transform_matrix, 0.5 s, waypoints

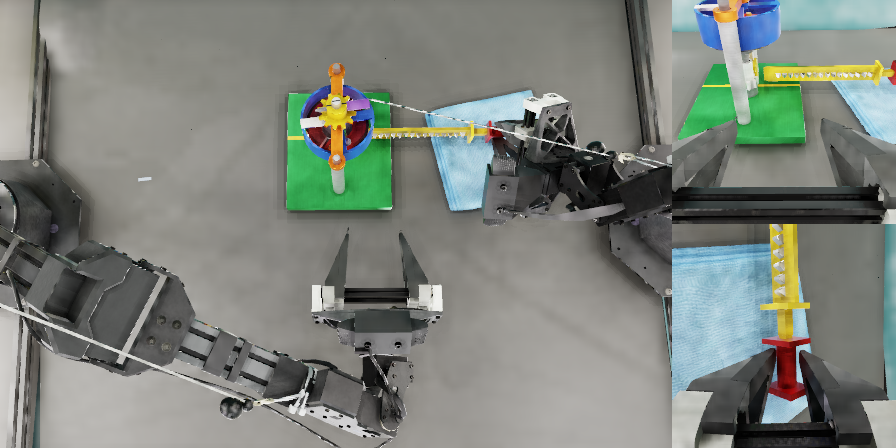R 121 -220 40, 64 42 -65, 72 -2 70, 13. L -33 -44 87, 99 -1 -16, -1 -100 -2, 60. Camera -152 -14 805, 20 2 -98, -1 -100 -3
right matrix: -0.283 0.717 0.637 0.121 0.908 -0.015 0.419 -0.220 0.310 0.697 -0.646 0.040; gripper: 0.013
left matrix: 0.155 -0.011 0.988 -0.033 -0.017 -1.000 -0.009 -0.044 0.988 -0.015 -0.155 0.087; gripper: 0.060

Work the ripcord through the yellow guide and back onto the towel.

right matrix: -0.284 0.715 0.638 0.122 0.908 -0.013 0.418 -0.208 0.307 0.699 -0.646 0.039; gripper: 0.000
left gripper: 0.061
